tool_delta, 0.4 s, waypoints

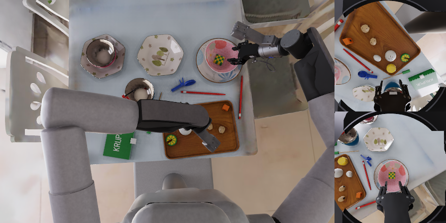R 255 889 362, -47 85 22, 41 -1 91, 42. L 21 904 131, -19 96 19, -67 1 -75, 62. Camera 1012, 0 99 15, 100 0 0

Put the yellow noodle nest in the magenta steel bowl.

R500500500500500500499 L519503529499498500501
